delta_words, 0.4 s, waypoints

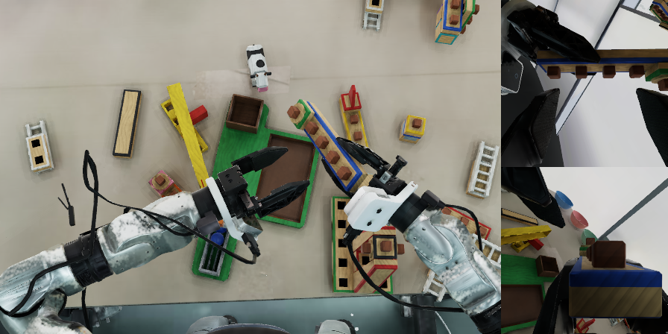R 113 684 237, -72 9 69, 47 -67 57, 31. L 52 686 217, 91 -2 42, -36 47 80, 65. Camera 928, 0 95 31, 100 0 0

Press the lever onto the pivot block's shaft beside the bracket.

R up 1 away 1 tipaway 0 close 31 L right 6 away 5 ccw 1 open 1
